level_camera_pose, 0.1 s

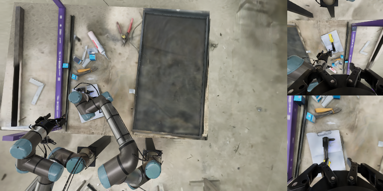R -416 1250 69, 0 100 -1, 99 0 11, 71. L -527 970 -38, 2 88 47, -100 -1 6, 88. Camera 1393, 0 100 9, 100 0 0
R396813267500600499599500511071 L368743241502588547400499506088

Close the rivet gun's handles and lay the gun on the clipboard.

done
